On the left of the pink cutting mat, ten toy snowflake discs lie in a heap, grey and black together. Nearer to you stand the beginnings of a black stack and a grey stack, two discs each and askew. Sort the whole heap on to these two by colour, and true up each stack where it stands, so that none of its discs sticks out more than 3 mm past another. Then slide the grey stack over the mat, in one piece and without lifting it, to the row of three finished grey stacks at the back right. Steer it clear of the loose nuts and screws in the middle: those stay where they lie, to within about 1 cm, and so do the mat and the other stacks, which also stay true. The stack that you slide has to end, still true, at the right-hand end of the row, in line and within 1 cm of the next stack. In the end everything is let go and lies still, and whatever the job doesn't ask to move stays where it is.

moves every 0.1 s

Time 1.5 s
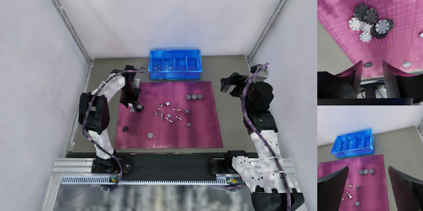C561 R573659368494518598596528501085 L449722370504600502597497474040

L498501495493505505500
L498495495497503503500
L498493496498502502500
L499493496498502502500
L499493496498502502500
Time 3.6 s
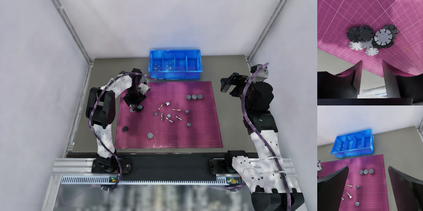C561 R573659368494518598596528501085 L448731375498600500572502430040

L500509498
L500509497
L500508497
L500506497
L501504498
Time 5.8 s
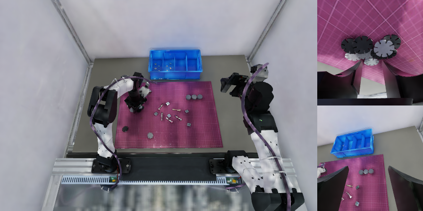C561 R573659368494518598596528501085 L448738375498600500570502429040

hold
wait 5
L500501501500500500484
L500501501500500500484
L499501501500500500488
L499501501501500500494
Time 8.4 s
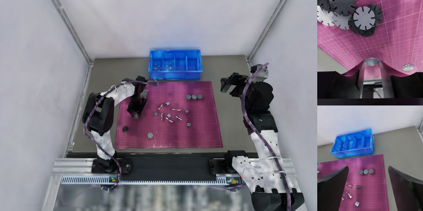C561 R573659368494518598596528501085 L455731360497600499595503470030

L500486494501496499500
L500486494
L500487494
L500490495
L500496496
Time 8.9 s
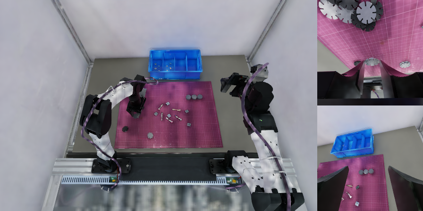C561 R573659368494518598596528501085 L455727359498600501596502473030

L500501497
L500502498
L501502499
L500502500
L500502500
L500502501
L500502501
L500502501
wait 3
L507502491499507501500
L513503481498514501500
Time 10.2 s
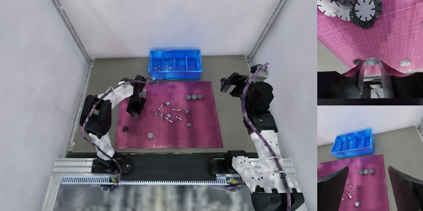C561 R573659368494518598596528501085 L456727357497600499596503471030

L522504466497523502500
L527503457497530501500
L530501454497534500500
L532497454498535499500
L530497460499532498500
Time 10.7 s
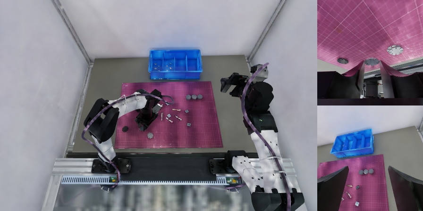C561 R573659368494518598596528501085 L467731339491599493577502436030

L527498463499529499500
L520500472499523498500
L516501479499518498500
L509500489500510498500
L505498496500505497500
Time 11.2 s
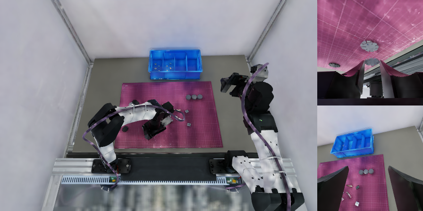C561 R573659368494518598596528501085 L474732328489599493557501418030

L503498500501502497500
L502498501
L502497502
L503496502
L503496502
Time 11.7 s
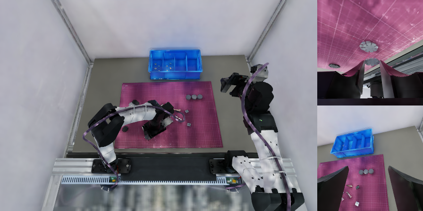C561 R573659368494518598596528501085 L474732328489599494556501417030

L503496502
L502497501
hold
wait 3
L504506507
L508511513
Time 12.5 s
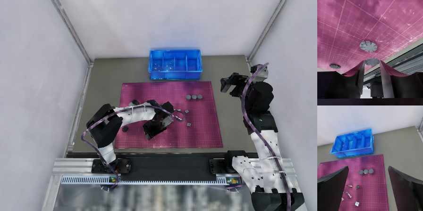C561 R573659368494518598596528501085 L475732329491599495555500417030

L509516514
L509519513499500501500
L507515510
L506509507
L506504506
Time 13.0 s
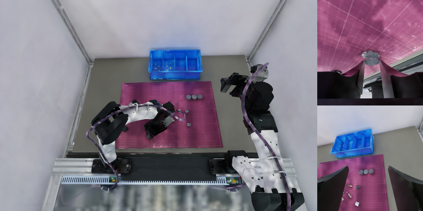C561 R573659368494518598596528501085 L476736331491599494555500416030

L505503506
L504503505
L504503505
L503503504
L501503502
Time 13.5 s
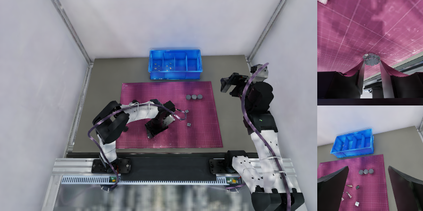C561 R573659368494518598596528501085 L477736332491599494555500417030

hold
hold
hold
hold
L500499500500500500514
L500499500500500500509
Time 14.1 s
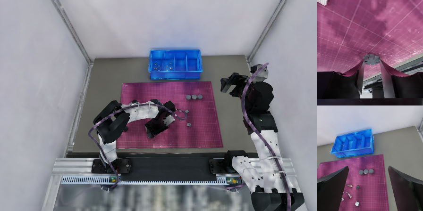C561 R573659368494518598596528501085 L477737332491599494555500417036

L500495500500500500506
L500491500
L500485500
L499480499
L493476508498504500500
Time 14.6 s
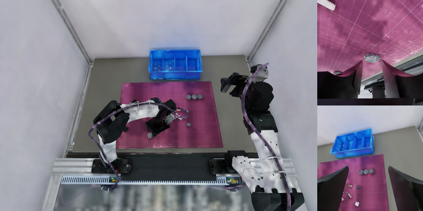C561 R573659368494518598596528501085 L479734334492600495555500416038

L488473517497509499500
L481474535495517497500
L476478547493524496500
L472485554491530496500
L470494556490535497500
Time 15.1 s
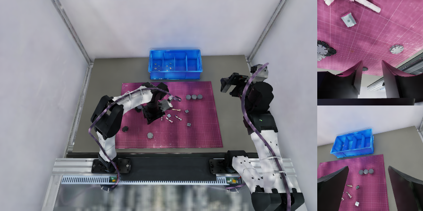C561 R573659368494518598596528501085 L473726353497600493540495409038

L470502553488538497500
L471505552487539497500
L475507546488537496500
L478509539489534496500
L484512522490527497500
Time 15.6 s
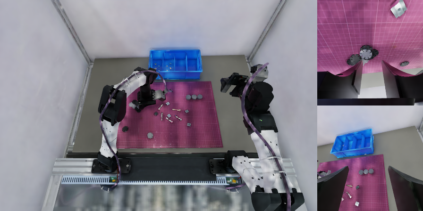C561 R573659368494518598596528501085 L462730377498599486504486401038

L490513510491521498500
L495509499493514499500
L498504494494509500500
L500500492495505500500
L501498492496503500500
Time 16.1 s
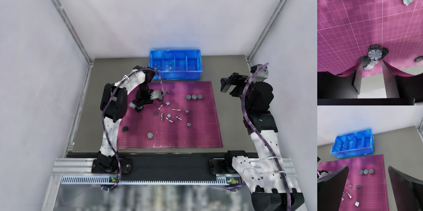C561 R573659368494518598596528501085 L460733380497598483490482402038

L500499491496501500500
L500500490496501500500
L499500491496500500500
L499500493497500501500
L499500495
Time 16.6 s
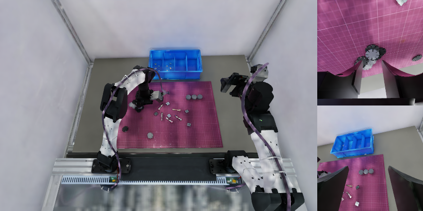C561 R573659368494518598596528501085 L460732379497598480489480403038

L500501497
hold
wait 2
L501505500501499500500
L501509500501497500500
L501510500502497500500
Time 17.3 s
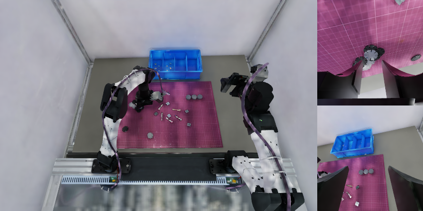C561 R573659368494518598596528501085 L460733378497598479490478403038

L502511501502497500500
L502512502
L502511503
L502511502
L502510502
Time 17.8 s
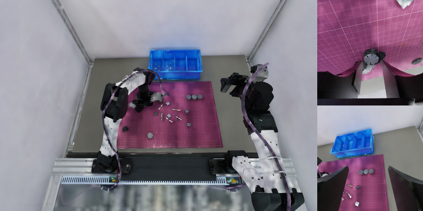C561 R573659368494518598596528501085 L460736378497598479491479403038

L502509502
L502507502
L501505501
L501504501
L501504501
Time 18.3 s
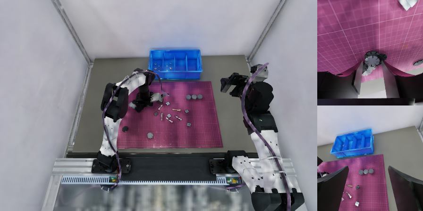C561 R573659368494518598596528501085 L460737378497598479491479403038

L501504501
L501503501
L501502501
hold
hold
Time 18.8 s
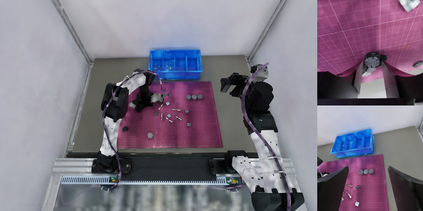C561 R573659368494518598596528501085 L460737378497598480492479402038

L500501500500500500486
L500501500500501500486
L500501499499500500490
L500500498499500500495
L500500498499500500495
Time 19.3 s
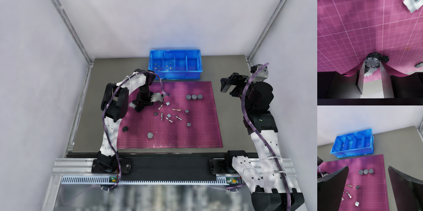C561 R573659368494518598596528501085 L460738379497598481492481402030

L500500498499500500495
L500497498499500500505
L500493499
L500486499
L500479500
L496469493499490499500
L492461489501479499500
L485464477502467499500
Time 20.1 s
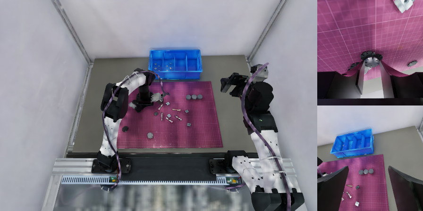C561 R573659368494518598596528501085 L460735375498597477500477403030

L477465466504458499500
L475472466505455499500
L480480477507455499500
L492486496508468498500
L499490506507480498500
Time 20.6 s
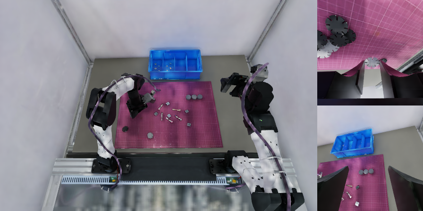C561 R573659368494518598596528501085 L451730360506597476543476413030

L502490512507489498500
L502490511506494498500
L500489510506496498500
L499489509505497498500
L499489509505498498500
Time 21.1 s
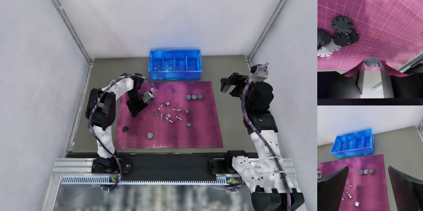C561 R573659368494518598596528501085 L452730361508597479548478415030

L499490508504498499500
L500493506503499499500
L501496505
L501498504
L501499503
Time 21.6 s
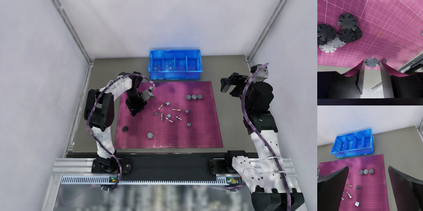C561 R573659368494518598596528501085 L452728363509598482549480415030

L501499502
hold
hold
hold
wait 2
L507501490502492501500
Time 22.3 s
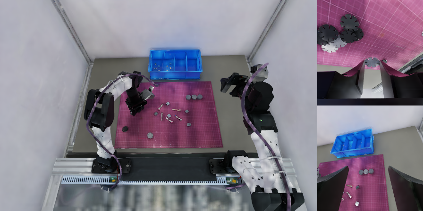C561 R573659368494518598596528501085 L452727363510598483550480416030

L515500480504483502500
L525501466506472503500
L533500458508466504500
L540504455510460505500
L541508454511455506500
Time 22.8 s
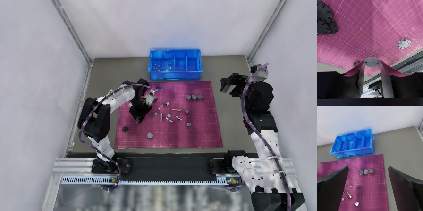C561 R573659368494518598596528501085 L462726348510599492573487433030

L537514458511453506500
L534518462511453506500
L526522473511457505500
L521525481511460505500
L512525491510467504500
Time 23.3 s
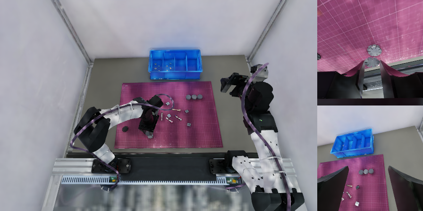C561 R573659368494518598596528501085 L475731333505600504596496471030

L506523498509472504500
L501518503508481503500
L498513505506488503500
L497511503505494503500
L496510502504497504500
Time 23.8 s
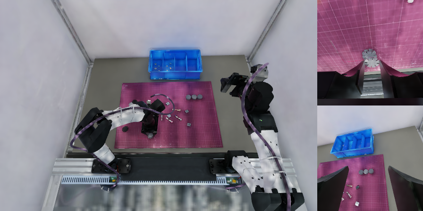C561 R573659368494518598596528501085 L477733333504599510600497491030

L494510501503499504500
L494510500502500504500
L494508499502500504500
L496506500501500503500
L498504500
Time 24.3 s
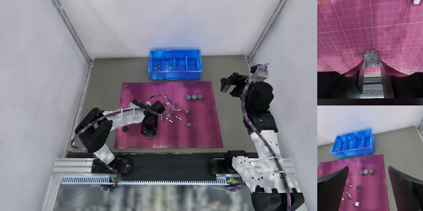C561 R573659368494518598596528501085 L476735333501599513600500491030

L499503500
L499503499
L499502499
hold
hold
hold
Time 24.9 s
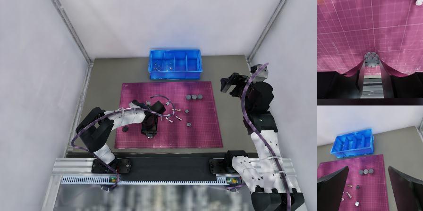C561 R573659368494518598596528501085 L475736333500599513600501491030

L500500499500500500514
L500500499500500500509
L500495500500500500507
L500490500
L500484500
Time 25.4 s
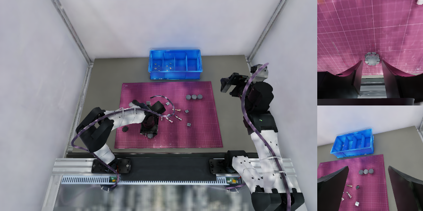C561 R573659368494518598596528501085 L475736332499599512600502491039

L500479500
L498473512500495499500
L495469524500489499500
L487471542498480499500
L479476552496473500500
